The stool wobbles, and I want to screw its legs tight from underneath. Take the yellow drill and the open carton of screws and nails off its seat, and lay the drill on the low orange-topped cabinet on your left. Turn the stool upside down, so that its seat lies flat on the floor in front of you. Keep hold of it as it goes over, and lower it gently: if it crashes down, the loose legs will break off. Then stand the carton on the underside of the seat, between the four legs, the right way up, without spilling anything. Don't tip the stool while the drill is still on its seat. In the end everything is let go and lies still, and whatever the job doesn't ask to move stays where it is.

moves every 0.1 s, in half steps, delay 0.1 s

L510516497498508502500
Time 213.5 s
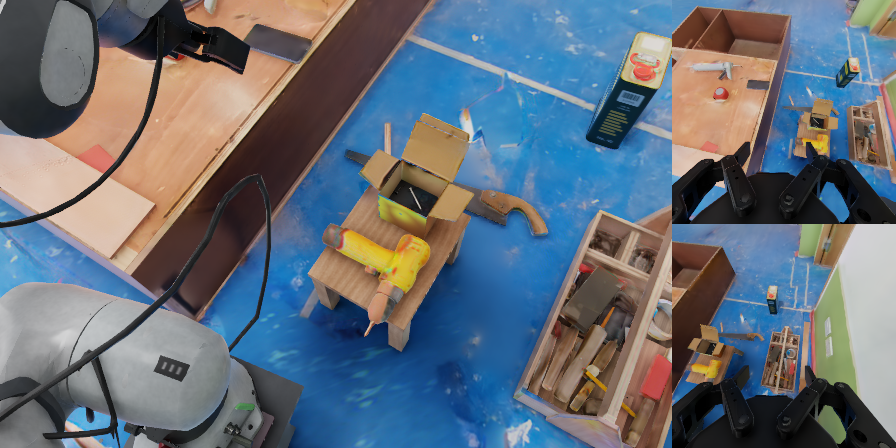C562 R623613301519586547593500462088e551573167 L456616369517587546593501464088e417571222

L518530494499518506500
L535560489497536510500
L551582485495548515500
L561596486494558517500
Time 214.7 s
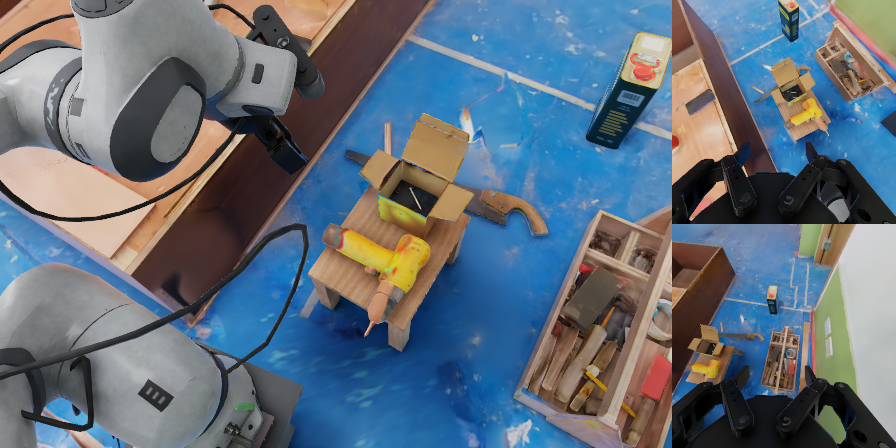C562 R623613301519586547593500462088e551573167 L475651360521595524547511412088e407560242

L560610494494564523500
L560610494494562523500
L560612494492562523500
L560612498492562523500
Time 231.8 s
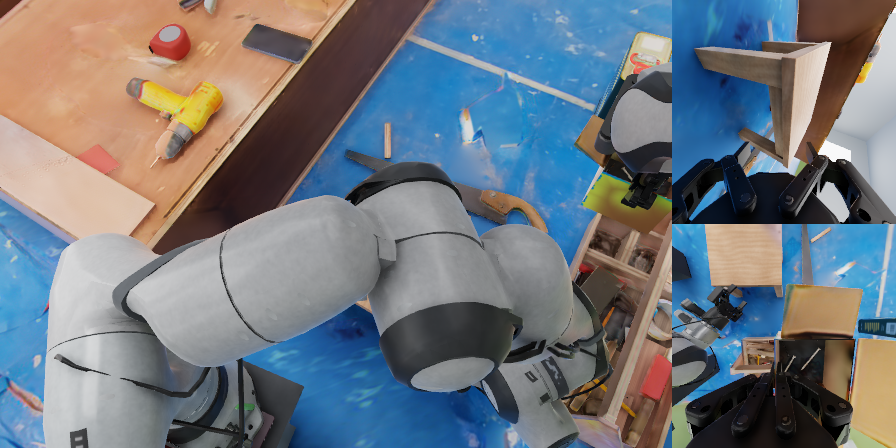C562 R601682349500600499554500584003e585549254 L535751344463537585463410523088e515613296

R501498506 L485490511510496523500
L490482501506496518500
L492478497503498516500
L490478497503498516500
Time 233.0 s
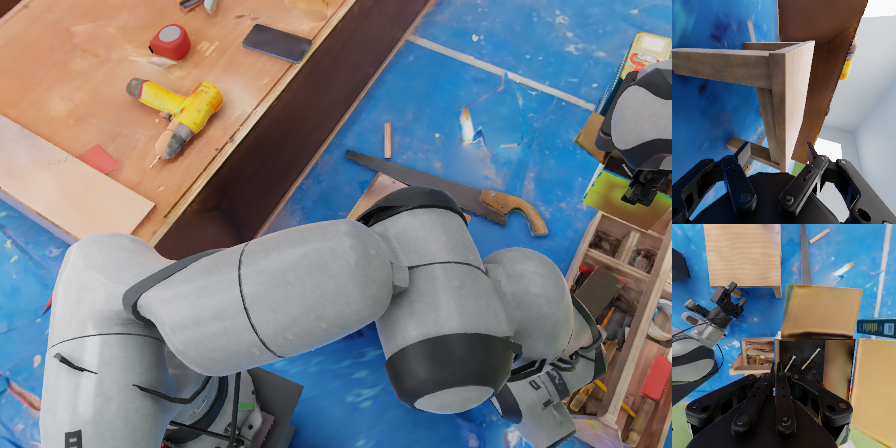C562 R601681350500600500554500584003e585549254 L534750345458529586472406518088e517619293

hold
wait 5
L490510519505500508500
L481516536509500515500
L475520553512500521500
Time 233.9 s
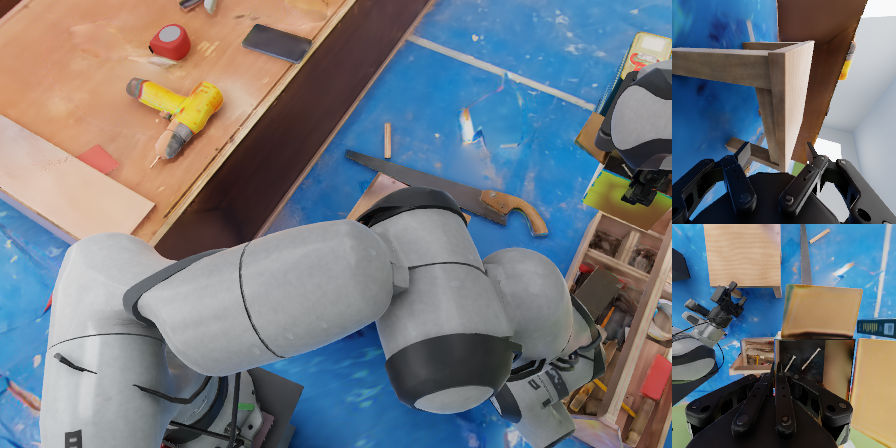C562 R601681350500600500554500584003e585549254 L533750346457528586474405517088e517620293

L473526559514500521500
L483522550509502515500
L491514537507502509500
L502506524502504504500
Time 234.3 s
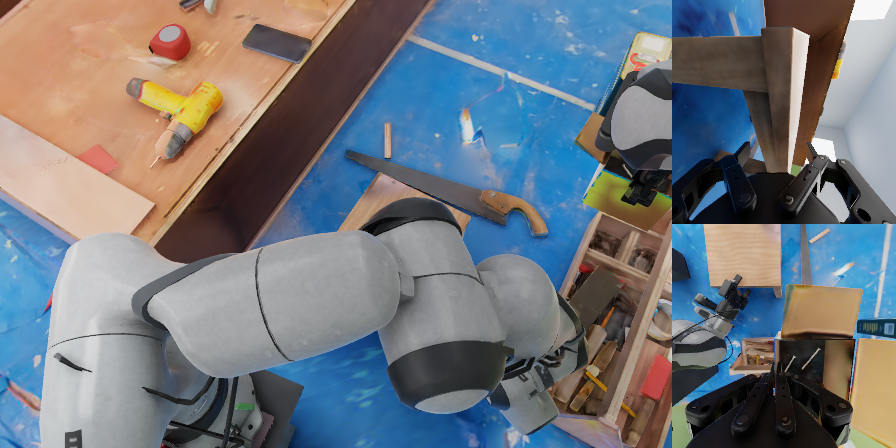C562 R601682350500600500554500584003e585549254 L527754354454519587482402512088e517627294

L509498515
L513494509500504502460
L513494509500504502460
L511496507502504502460
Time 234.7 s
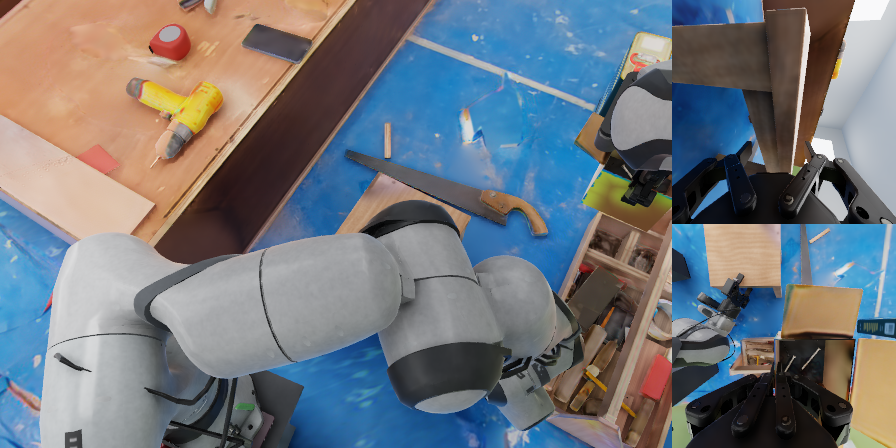C562 R601682350500600500554500584003e585549254 L527754355454518587483402512079e516629294

L509496507502504500460
L505498506502504500460
L502500504500502500460
L502500504500502500460
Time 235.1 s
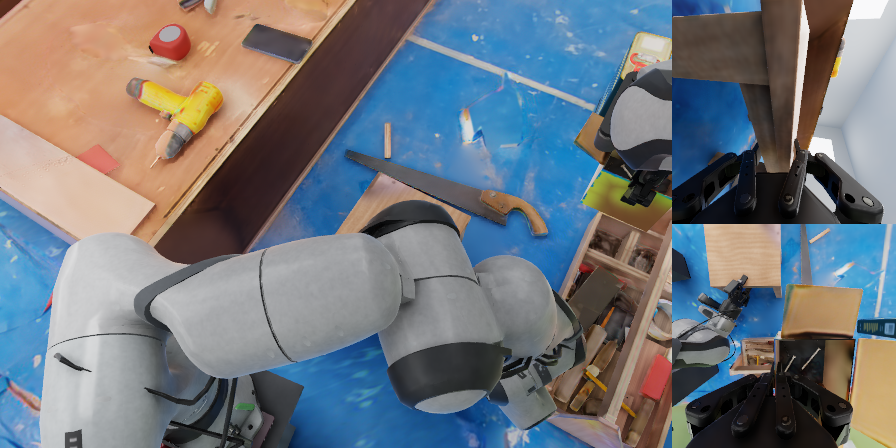C562 R601682350500600500554500584003e585549254 L528753356454518587483402511051e516629294

L502500504500502500460
L502500504500502500460
L502500504
L502500504
L502500504
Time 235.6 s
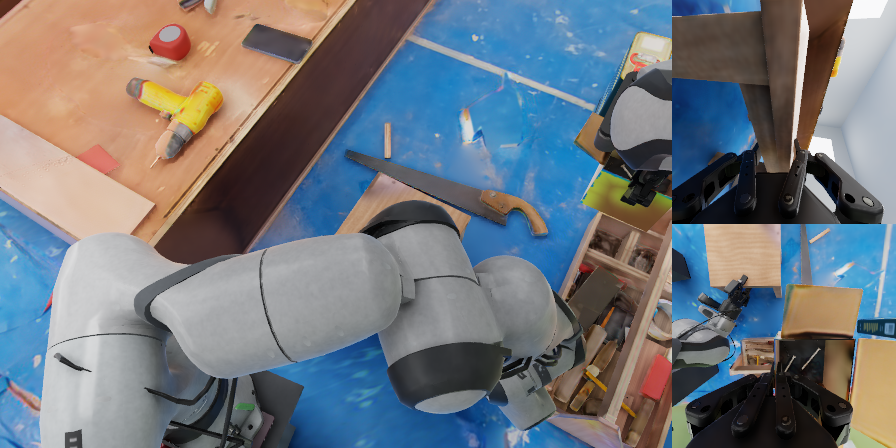C562 R601682350500600500554500584003e585549254 L528753356454518587484402511051e516629294

L502500504
L500478502
L500456502
L500420502498500496490
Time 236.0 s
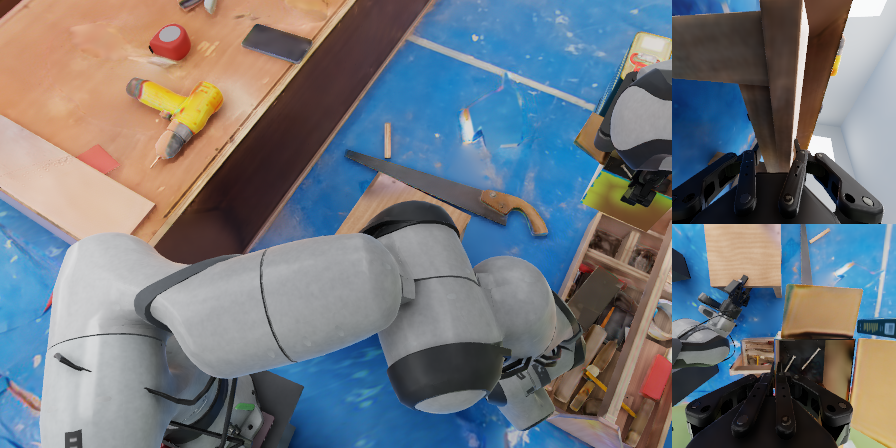C562 R601682350500600500554500584003e585549254 L528753356455517588484402511051e516627295

L500386500495500492490
L504356498491500485490
L509334491486498477490
L509330487481498466460
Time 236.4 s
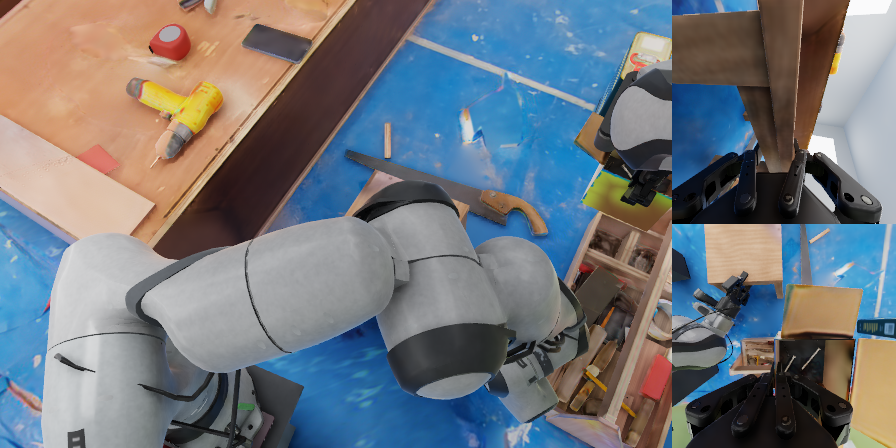C562 R601682350500600500554500584003e585549254 L529746358456522587481403514048e515619297

L507334485476500460460
L500348484473500452460
L489354487473500450460
L483372488471498449490
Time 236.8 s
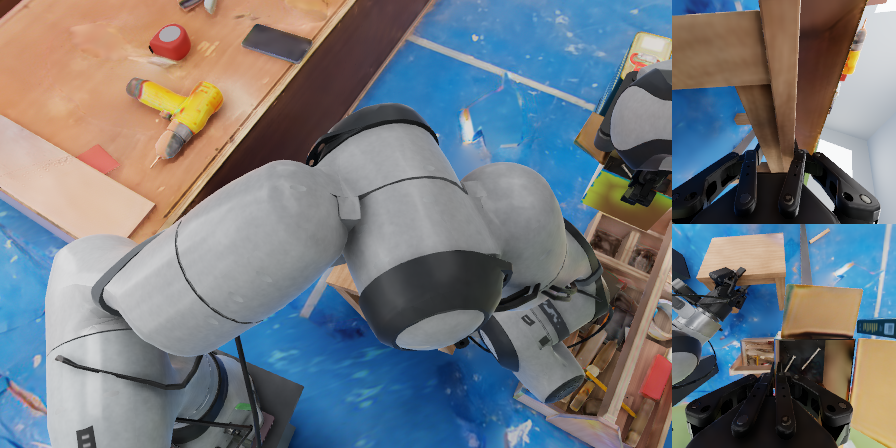C562 R601682350500600500554500584003e585549254 L536732358465547581457415530047e507593303

L477384490473498448490
L475396494475496448490
L478408496475496446490
L485426495475496446490
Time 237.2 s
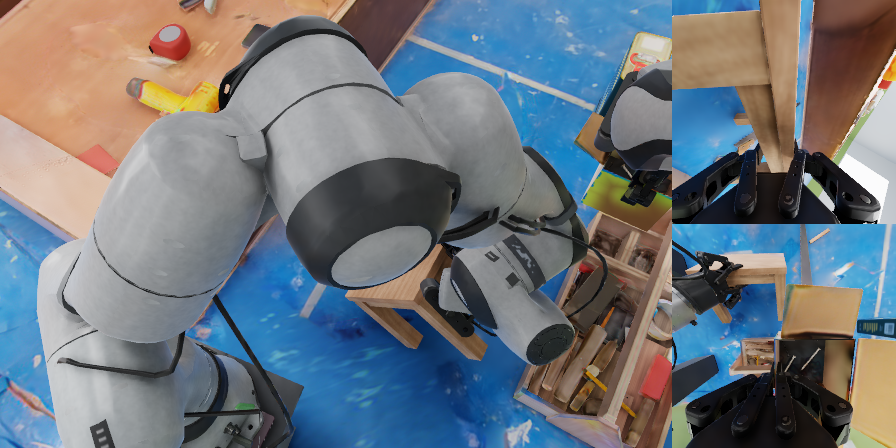C562 R601682350500600500554500584003e585549254 L537727357479567571439434544047e496577308

L491438495475494444490
L500456498472494442490
L506472497472492440490
L514490499472492442490
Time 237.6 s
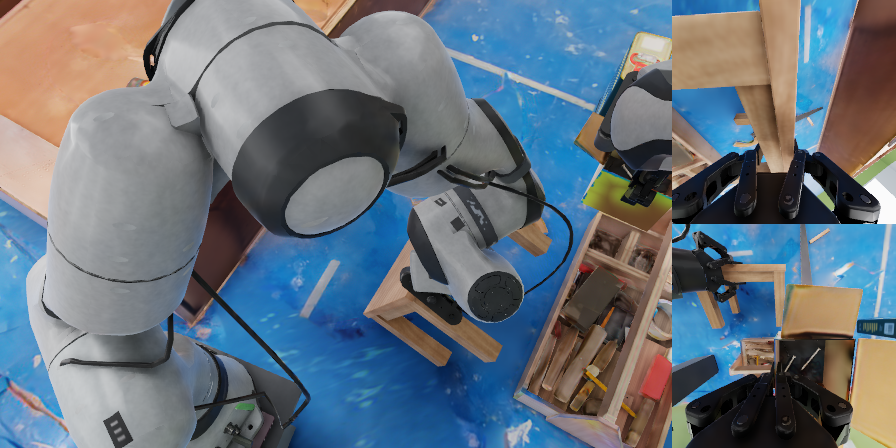C562 R601682350500600500554500584003e585549254 L536727356499582558425461553047e487570313

L520504498473490444490
L528520497478490456490
L538532496482490463490
L546528496487490473490
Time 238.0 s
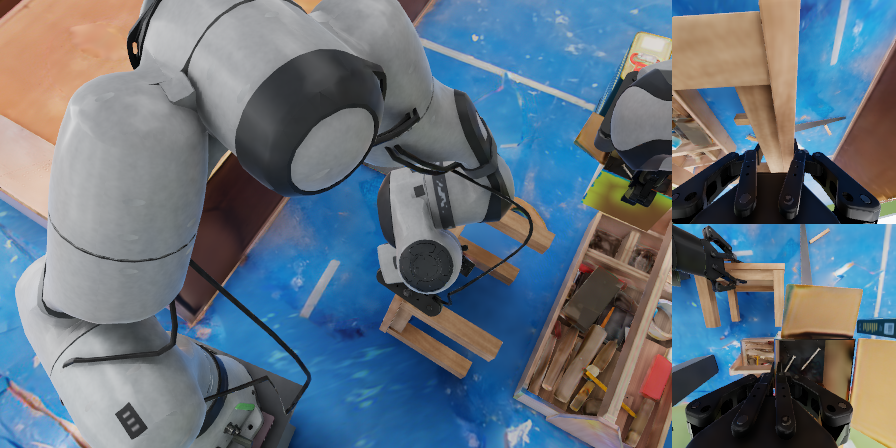C562 R601682350500600500554500584003e585549254 L534734357517586547419485556047e483572321

L550520493490492481490
L548496493495492484490
L546474498499492486490
L542458502499492486490
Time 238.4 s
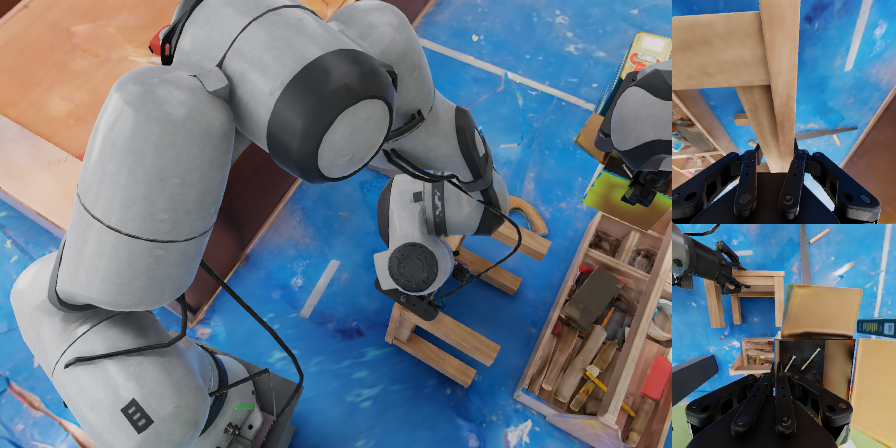C562 R601682350500600500554500584003e585549254 L535743356520588543418491556047e485579327

L541450504501492488490
L536450503501492488490
L532450501501492488490
L528452499501494490490
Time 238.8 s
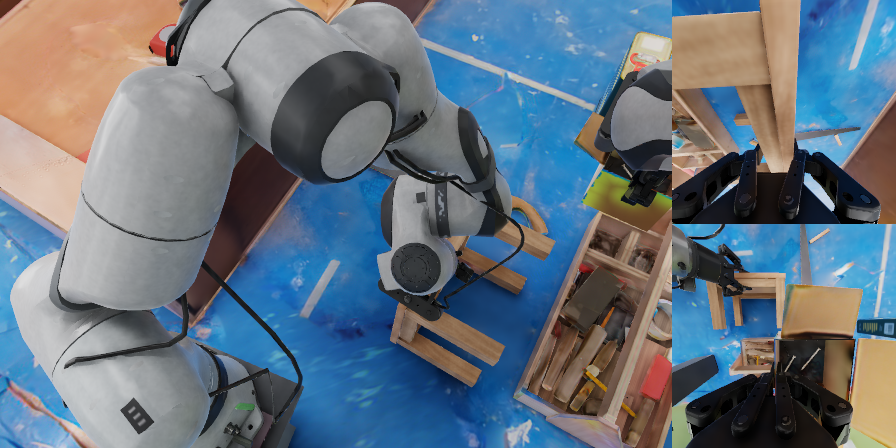C562 R601682350500600500554500584003e585549254 L537743356521588543417493556047e486580327

L520456500501496492490
L510466503
L496478500
L488492497
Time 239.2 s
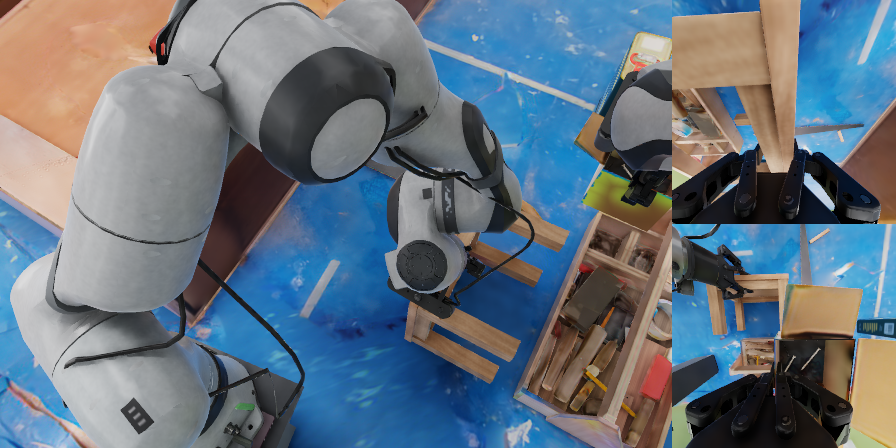C562 R601682350500600500554500584003e585549254 L541738357525586545416496554047e485578326

L485502495
L489508495
L496508498
L502504502
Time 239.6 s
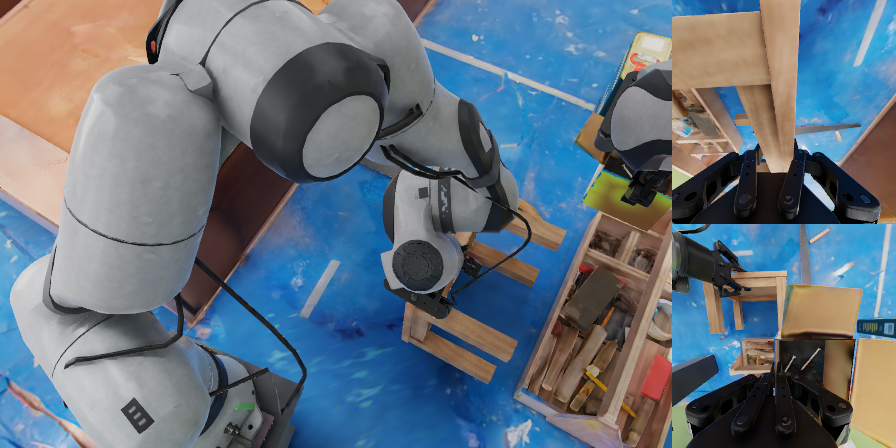C562 R601682350500600500554500584003e585549254 L539737356524586544416496554047e484576325

L507504505
L507502505
L507502505
L507502505
L506504503
L504504502
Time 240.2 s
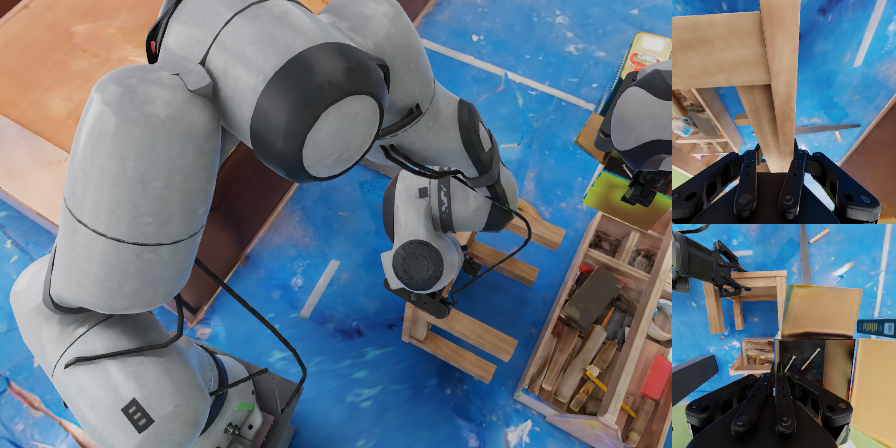C562 R601682350500600500554500584003e585549254 L540737356524586545416496553047e484576325

L502506500
L500506498
L498508498
L500506498
L500506498
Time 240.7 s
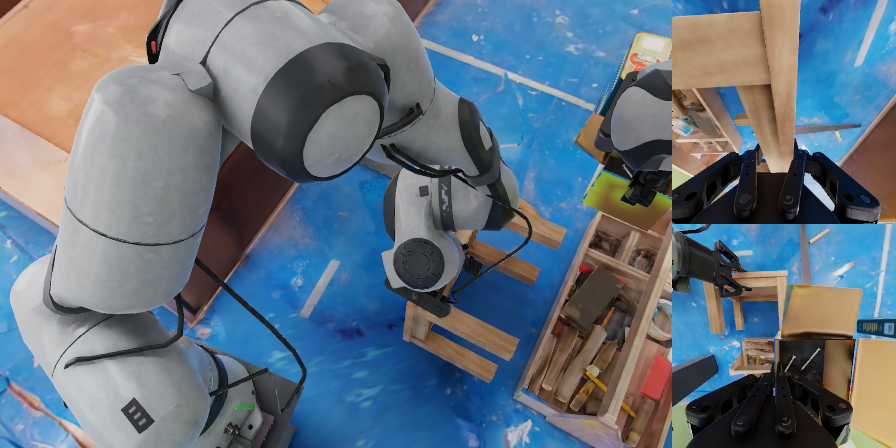C562 R601682350500600500554500584003e585549254 L540737356524586544415496553047e484576325

hold
hold
hold
hold
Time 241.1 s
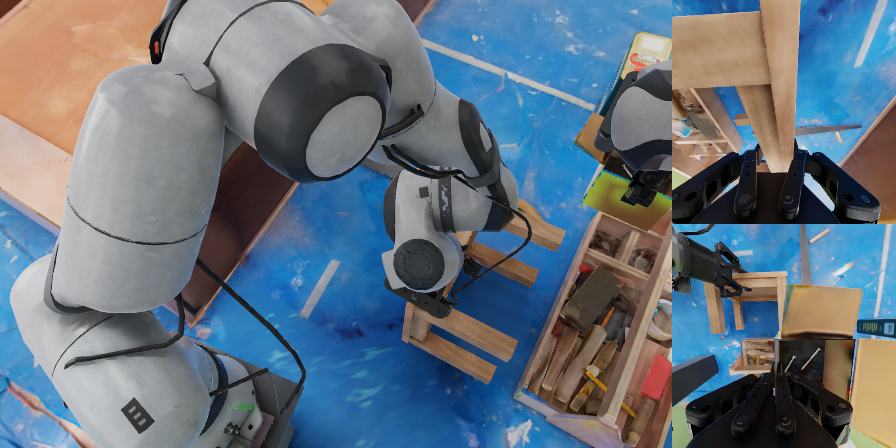C562 R601682350500600500554500584003e585549254 L540738356524587544416496554047e484577326

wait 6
L498520502
L498540502
L500550502
L500552502
L502544504
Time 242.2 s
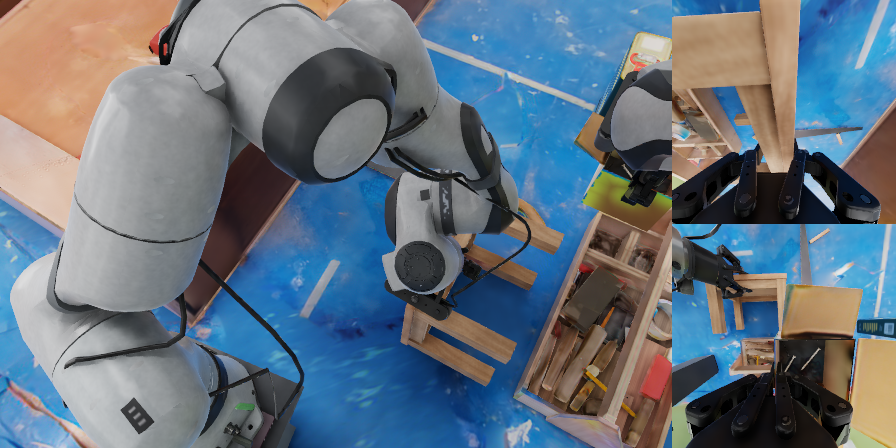C562 R601682350500600500554500584003e585549254 L539741356523587543416496554047e485579327

L505532506
L507522507
L509514507
L509510507
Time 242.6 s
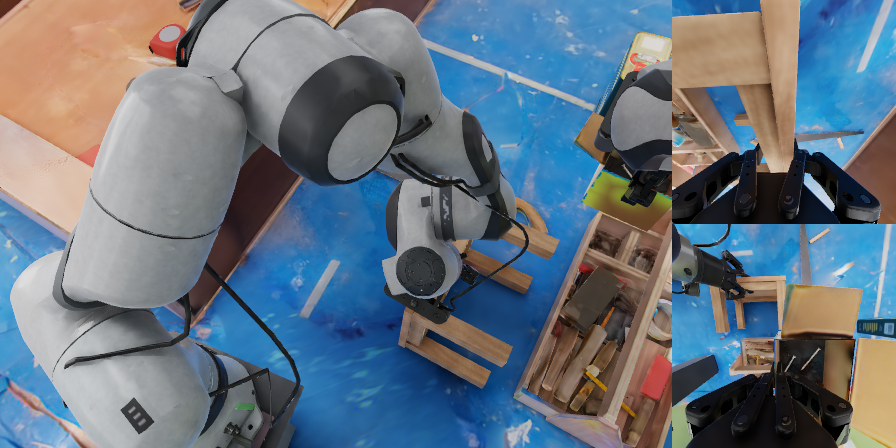C562 R601682350500600500554500584003e585549254 L539746356522588543416495554047e487583328

L506510503
L504508502502500496520
L502508502502500496520
L502508502502500496520
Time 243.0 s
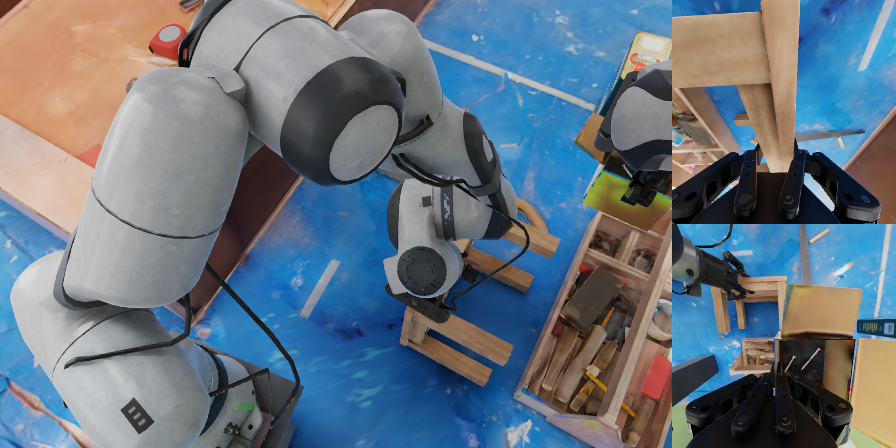C562 R601682350500600500554500584003e585549254 L540745357523587544416495554054e487583328

L496514496502500498512
L485526485
L480532482
L480530484
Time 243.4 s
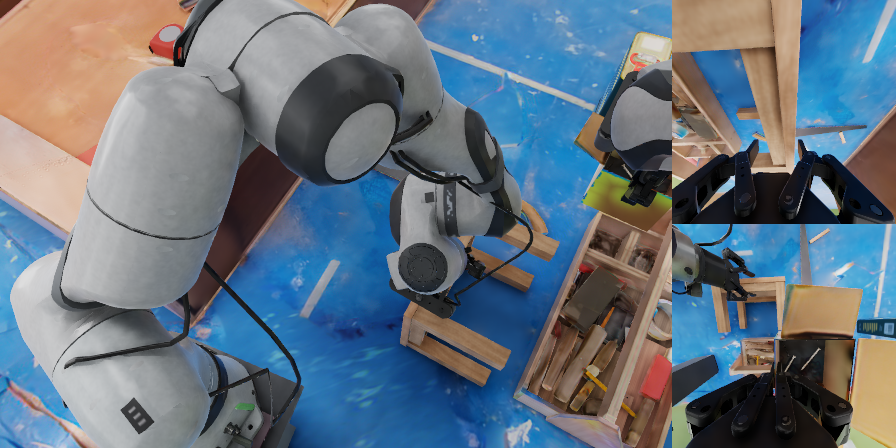C562 R601682350500600500554500584003e585549254 L542743358525586545416496554066e487582328

L487524491
L494514497
L498504502
L503498506
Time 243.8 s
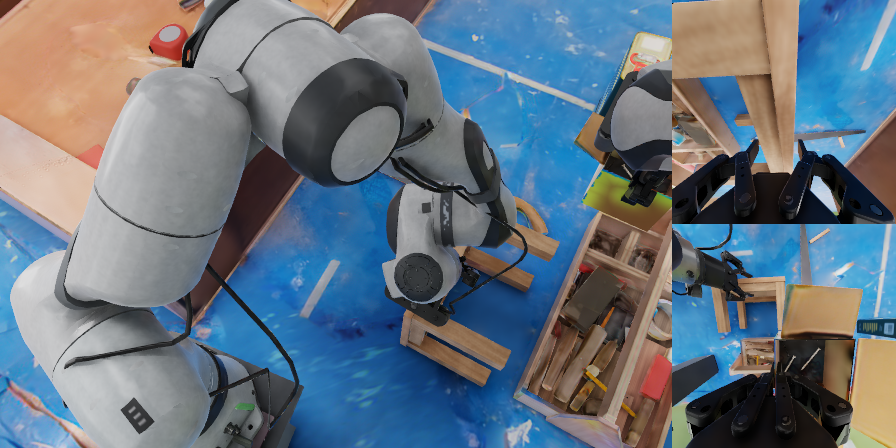C562 R601682350500600500554500584003e585549254 L539747356523586544416495554066e488584329

L505496506
L502474500
L499450494
L500418474498490500500
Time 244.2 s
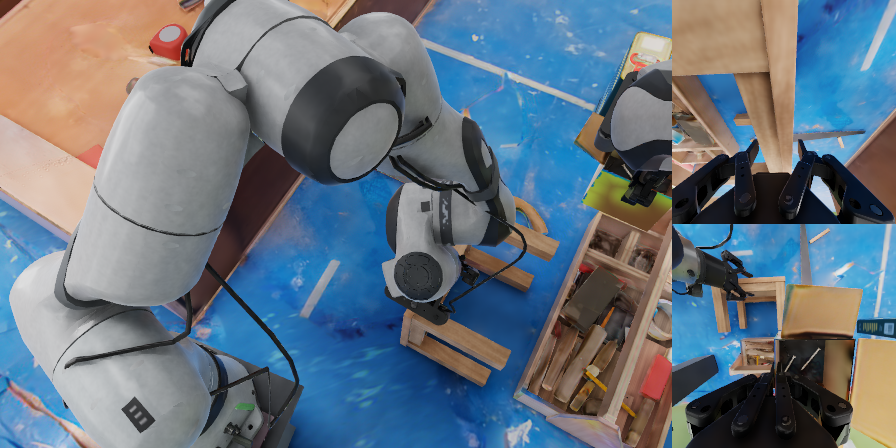C562 R601682350500600500554500584003e585549254 L540747356524586545415496553066e487583329

L496390454498478500500
L502402434496458500500
L508424419498446500500
L514450414498438500500
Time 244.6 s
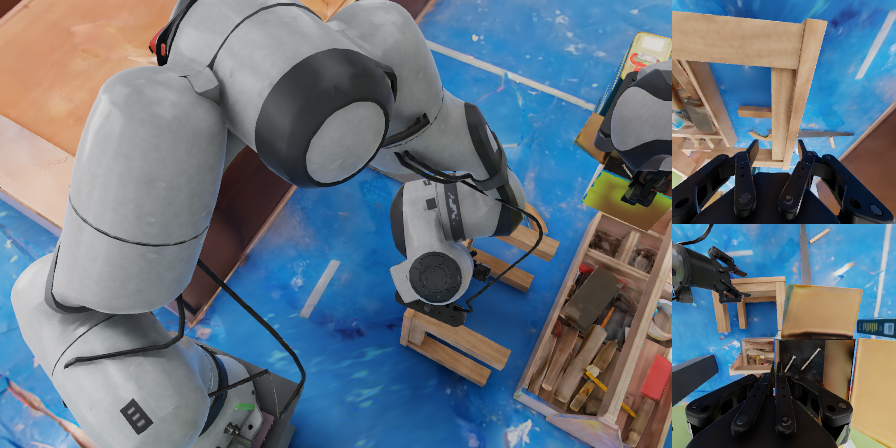C562 R601682350500600500554500584003e585549254 L542737352518587546408498540066e486576323

L512470416500432502500
L509482421500430504500
L509484425500428504500
L514486430500428502500
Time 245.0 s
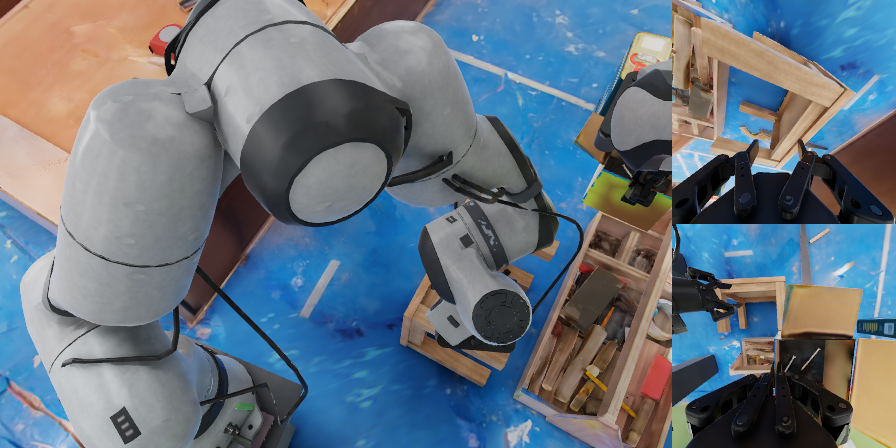C562 R601682350500600500554500584003e585549254 L545732339502587549400499506066e489573315

L522488432500426500500
L525500427498424498500
L527512421498422498500
L526528415498418500500
